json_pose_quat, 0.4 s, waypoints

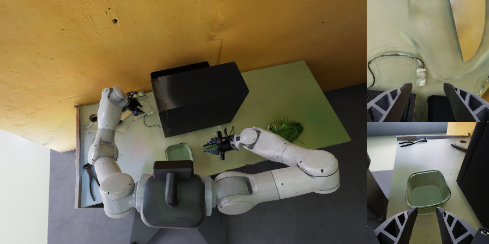R 235 -146 171, -3 82 -58, 100 4 0, 28. L 534 228 69, 15 -39 -91, 93 36 0, 45. Camera -47 -40 1197, 39 1 -92, -2 -100 -2
{"right": {"position": [0.235, -0.146, 0.171], "rotation": [0.330, -0.616, -0.639, -0.321], "gripper": 0.028}, "left": {"position": [0.534, 0.228, 0.069], "rotation": [0.177, 0.553, 0.805, -0.121], "gripper": 0.045}}

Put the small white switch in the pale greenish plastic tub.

{"right": {"position": [0.236, -0.147, 0.171], "rotation": [0.329, -0.617, -0.638, -0.322]}, "left": {"position": [0.534, 0.186, 0.028], "rotation": [0.152, 0.585, 0.788, -0.114]}}
